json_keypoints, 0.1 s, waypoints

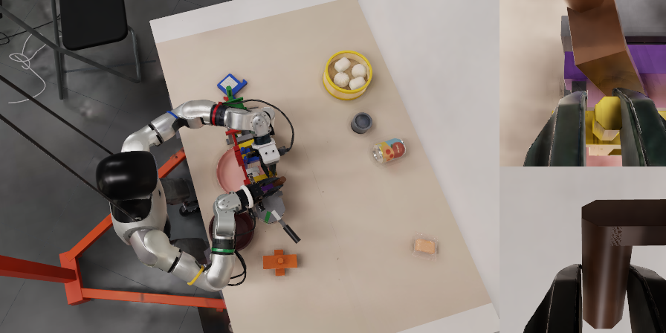R 383 -34 208, 96 22 -19, -21 98 5, 17. L 371 6 172, 4 -75 -66, -100 -7 1, 12. Camera 224 -340 1413, 7 29 -95, 97 -24 0
{"right": {"points": [268.0, -60.2, 230.7, 386.7, -52.6, 206.6, 378.9, -16.0, 208.4]}, "left": {"points": [365.6, 95.5, 251.2, 355.1, 4.7, 171.8, 386.5, 6.8, 171.6]}}

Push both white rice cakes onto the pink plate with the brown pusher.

{"right": {"points": [266.8, -60.0, 231.4, 383.6, -41.6, 208.9, 379.1, -22.2, 210.1]}, "left": {"points": [364.3, 111.3, 251.2, 359.5, 20.9, 171.8, 379.5, 22.2, 171.6]}}
